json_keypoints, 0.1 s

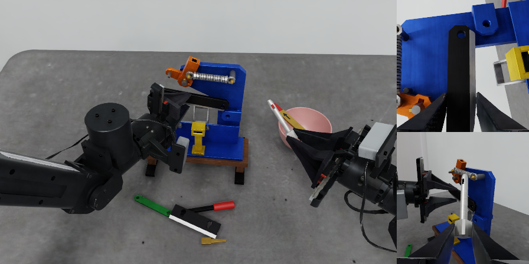R 319 -163 211, 65 76 0, 76 -65 -1, 16. L 436 17 180, 79 -61 -6, 2 13 -99, 29. Camera -39 -9 618, 67 0 -74, 0 -100 0
{"right": {"points": [240.9, -254.0, 210.2, 304.9, -150.9, 210.9, 332.6, -174.6, 210.5]}, "left": {"points": [340.7, 89.6, 187.5, 436.4, 20.1, 155.8, 435.5, 13.9, 204.1]}}

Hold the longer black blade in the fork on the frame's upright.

{"right": {"points": [241.1, -254.3, 210.4, 311.4, -156.6, 211.0, 326.6, -169.5, 210.8]}, "left": {"points": [347.6, 87.3, 186.0, 443.4, 16.3, 169.0, 442.9, 13.7, 188.8]}}
